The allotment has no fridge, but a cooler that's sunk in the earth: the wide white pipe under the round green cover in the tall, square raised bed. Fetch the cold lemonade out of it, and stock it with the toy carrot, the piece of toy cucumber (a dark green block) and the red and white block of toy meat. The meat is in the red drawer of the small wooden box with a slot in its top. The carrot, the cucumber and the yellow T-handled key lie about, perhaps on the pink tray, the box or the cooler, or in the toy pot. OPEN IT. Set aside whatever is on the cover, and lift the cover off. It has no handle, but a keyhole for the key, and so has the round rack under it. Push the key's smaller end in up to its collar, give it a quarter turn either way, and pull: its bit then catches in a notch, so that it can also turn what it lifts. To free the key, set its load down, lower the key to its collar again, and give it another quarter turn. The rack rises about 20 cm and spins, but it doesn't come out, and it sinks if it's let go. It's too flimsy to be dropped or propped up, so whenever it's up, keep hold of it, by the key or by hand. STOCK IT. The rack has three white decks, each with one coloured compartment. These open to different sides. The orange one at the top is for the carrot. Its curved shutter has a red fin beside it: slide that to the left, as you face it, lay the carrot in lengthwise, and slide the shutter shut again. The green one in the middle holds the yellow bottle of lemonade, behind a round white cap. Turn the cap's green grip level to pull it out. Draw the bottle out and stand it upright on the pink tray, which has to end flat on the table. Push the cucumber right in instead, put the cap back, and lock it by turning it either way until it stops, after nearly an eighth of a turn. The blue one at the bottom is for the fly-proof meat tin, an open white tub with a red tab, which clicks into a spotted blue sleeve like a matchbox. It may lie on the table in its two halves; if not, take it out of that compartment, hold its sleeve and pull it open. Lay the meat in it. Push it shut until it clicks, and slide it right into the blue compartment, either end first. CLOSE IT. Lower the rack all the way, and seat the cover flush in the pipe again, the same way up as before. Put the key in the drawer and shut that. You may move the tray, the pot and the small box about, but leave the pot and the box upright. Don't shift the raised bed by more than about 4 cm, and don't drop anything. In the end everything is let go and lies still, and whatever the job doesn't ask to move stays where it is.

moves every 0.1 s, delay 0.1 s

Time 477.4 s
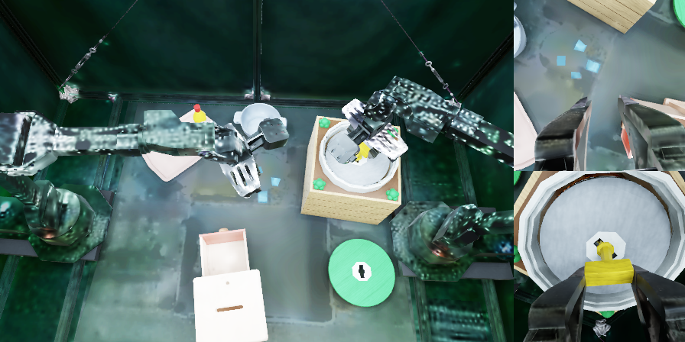C566 R562679345499600497446502584043 L498676329534593515541500409027

R500500501500545499490 L505476494512484492500
R500500501500545499490 L506475494512484491500
R500500501499538499490 L506473492512484489500
R500500501499532500490 L507472491511484489500
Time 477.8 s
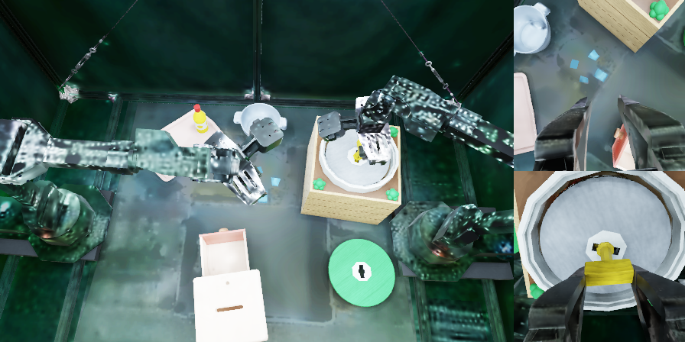C566 R562679345498600498500502600043 L498669327536587535560507420027

R500501501499519500490 L507471488511485488500
R500501501499508499490 L506473488510486488500
L506482491507490491500
L507485493506493493500
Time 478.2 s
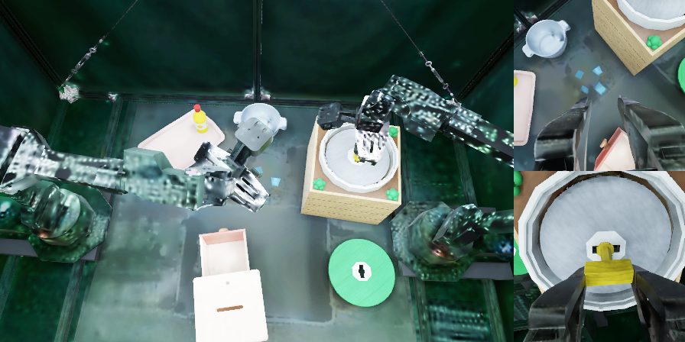C566 R562679345498600499521502598043 L499659323540577550574504433027

L507490495505493494500
L506492494505494494500
L506494493505495495500
L507494494504496496500
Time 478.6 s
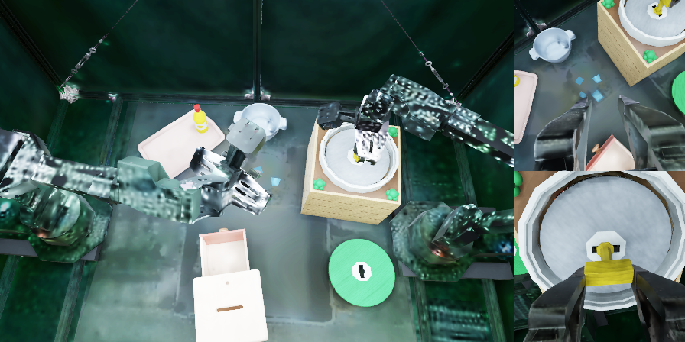C566 R562679345499600498521502598043 L499654322541572556580501440027

L507498496503498498500
L507499496503498497500
L506498495503497497500
L506496494503497496500
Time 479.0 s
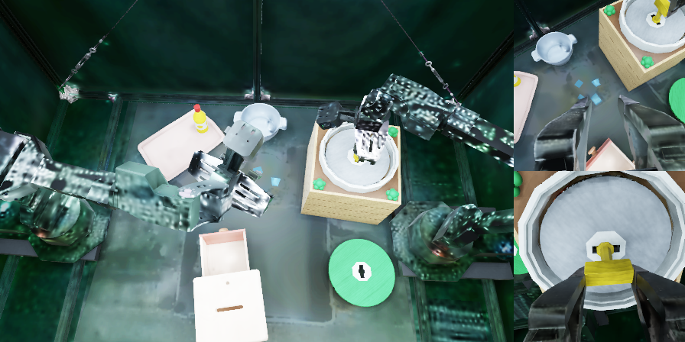C566 R562679345499600498522502598043 L499652321542569559582500443027

L507498495503498498500
L506500496
L506502498
L506503498
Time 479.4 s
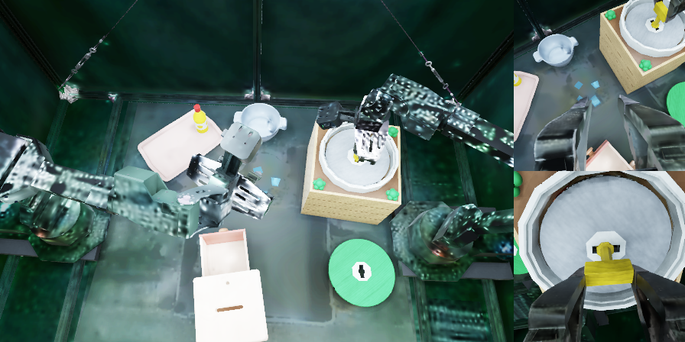C566 R562679345499600498522502598043 L499651320541567561584499445027

L506504498
L506503498
L505502498
L504501498
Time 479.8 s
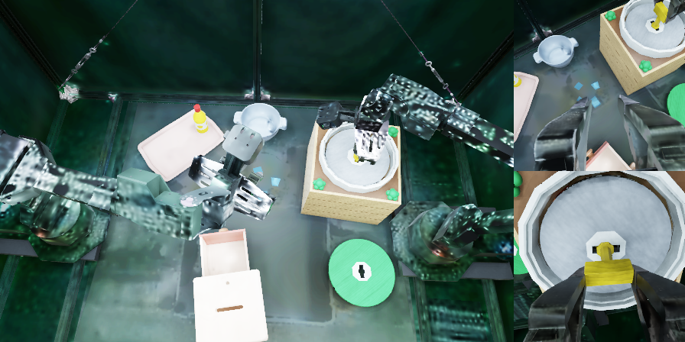C566 R562679345499600498522502598043 L500651320541567562584499445027

L502500499
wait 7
R500499501
R500498501
R499495501
R499492501
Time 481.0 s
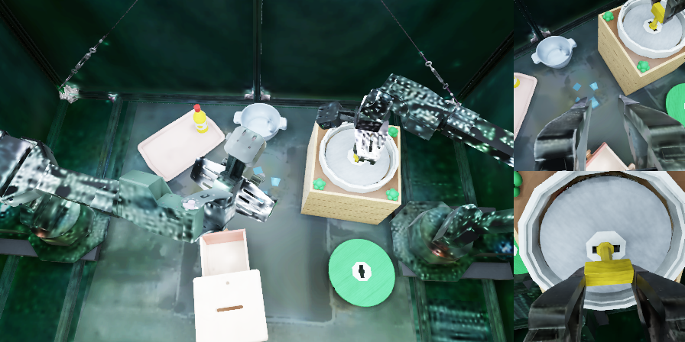C566 R562679345499600497522503598043 L500651319542566562584499445027

R499488501
R499485500
R499481501
R499479501
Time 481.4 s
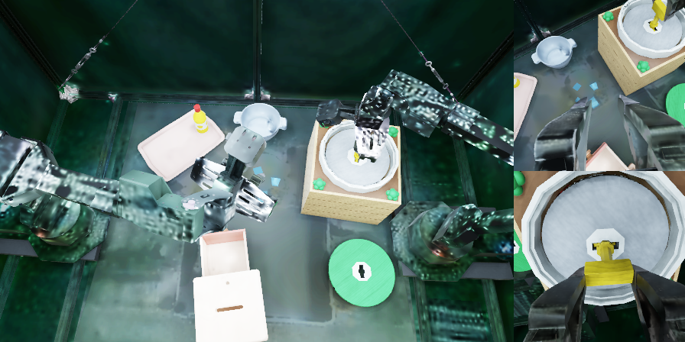C566 R562676345500600497522503597043 L500651319542566562584499445027

R499475501
R499473501
R499477502
R500482502
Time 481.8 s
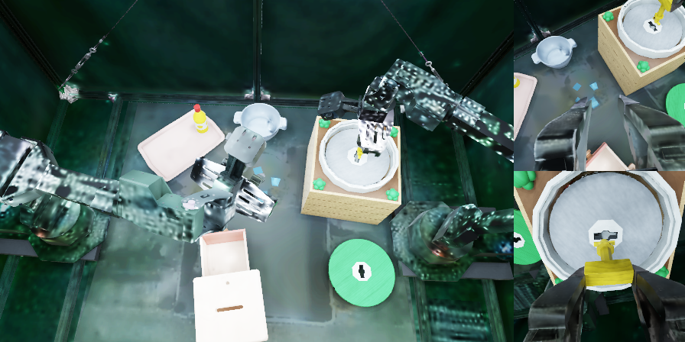C566 R562670345500600496522504597043 L500651319542566562584499445027

R499488502
R499492502
R499494502
R500494502
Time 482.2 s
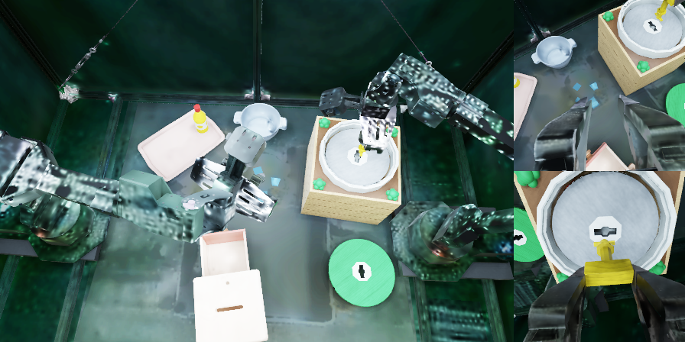C566 R562667345500600496522504597043 L500651319542566562584499445027

R499494502
R499495502
R500496502
R500497501
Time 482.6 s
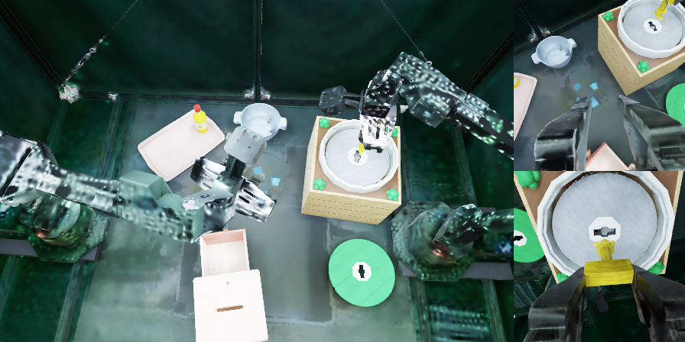C566 R561666345500600497522503598043 L500651319542566562584499445027

R501498501
R500498501
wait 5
R501496493
R501492485500499500490
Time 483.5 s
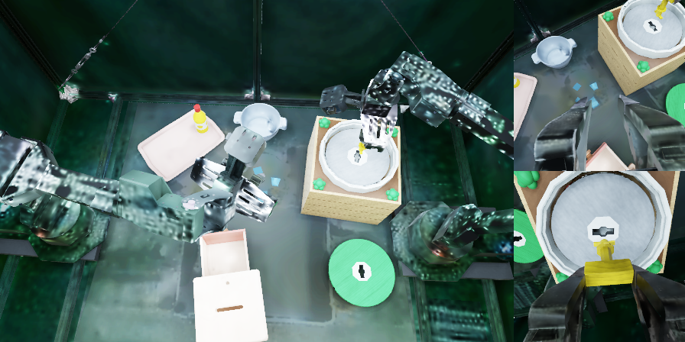C566 R562666345499600498522503597043 L500651319542566562584499445027

R503489473500497500490
R502489463500495500490
R503491463500495500490
R504499461499495499490
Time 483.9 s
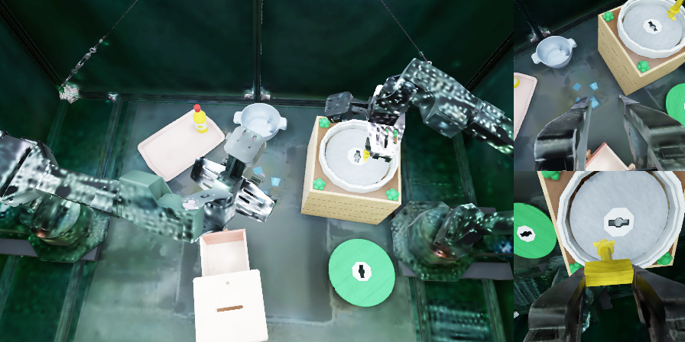C566 R562661337497600499520502598043 L500651319542566562584499445027

R506507459499496498490
R506510457499495497490
R506517458499494497490
R506523461499495497490
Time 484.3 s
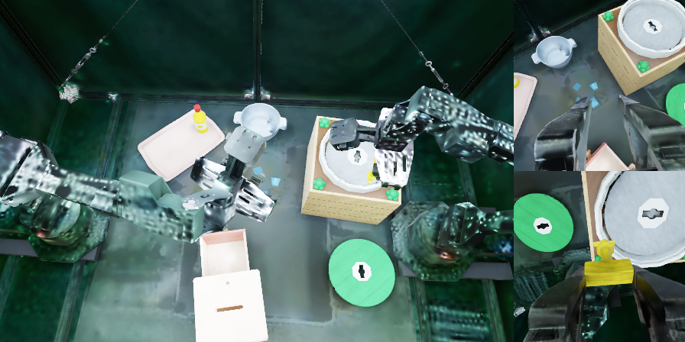C566 R563661323497600499515502599043 L500651319542566562584499445027

R506527462499495498490
R504519475499496498490
R504523477500497497490
R505529476500498497490
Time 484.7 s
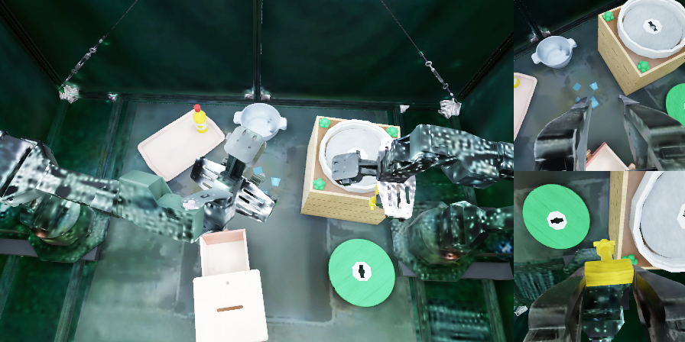C566 R563667312497600498511502599043 L500651319542566562584499445027

R505534469500496498490
R504525479500496498490
R504527481500497498490
R505533480500498497490
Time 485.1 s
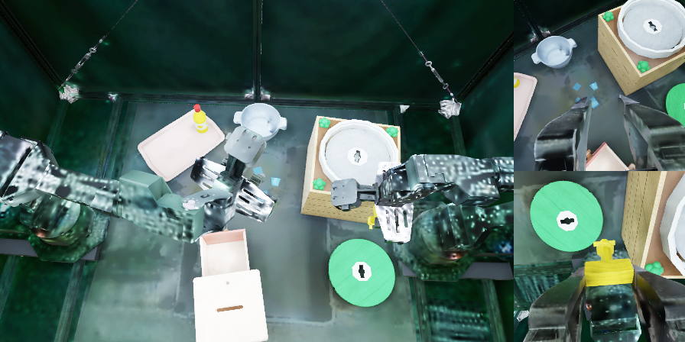C566 R564675304497600498508502600043 L500651319542566562584499445027

R505539474500496497490
R505528482500497497490
R505530483501497497490
R505536482501498497490
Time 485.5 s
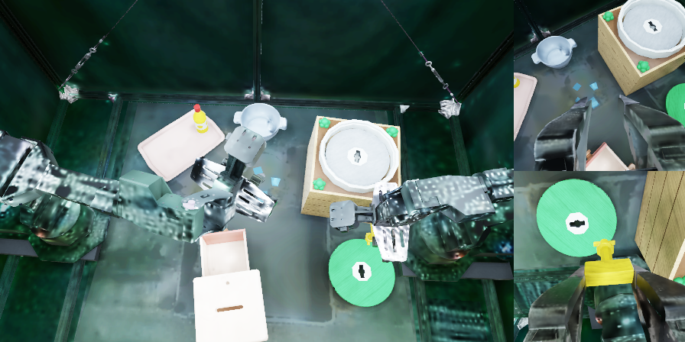C566 R564684297497600497506503600043 L500651319542566562584499445027

R506542478501496497490
R506531485501497497490
R506530487501498497490
R506532487501498497490
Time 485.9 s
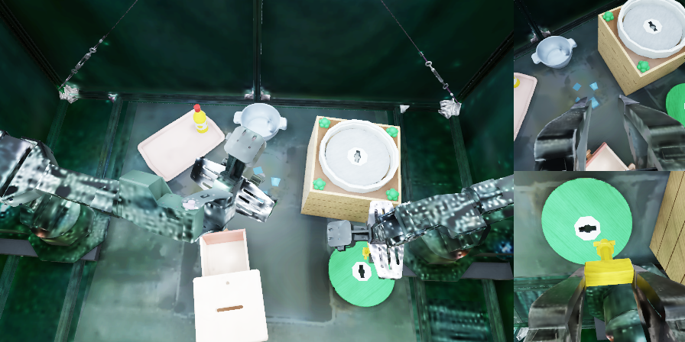C566 R564693291497600497504503600043 L500651319542566562584499445027

R507533487501498497490
R506527490501498497490
R506523492501498497490
R507521493501498497490
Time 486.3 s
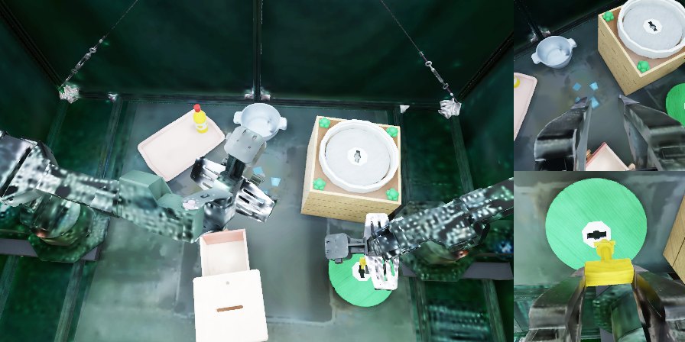C566 R564701287498600497503503600043 L500651319542566562584499445027

R507519494501499497490
R507517496502499497490
R507516496502499497490
R507514497501499497490
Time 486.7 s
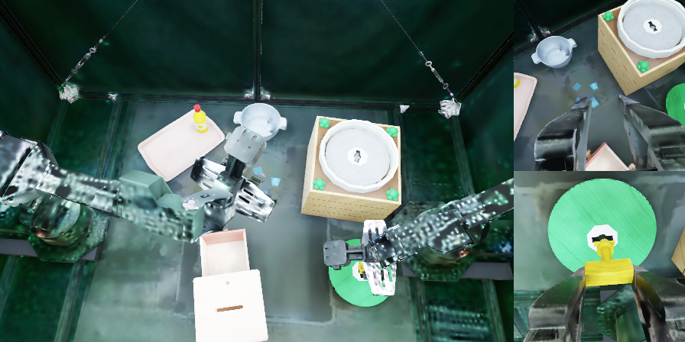C566 R564706285498600497502503600043 L500651319542566562584499445027

R506514498501499498490
R507514498502499497490
R507513498502499497490
R507511499501498497490
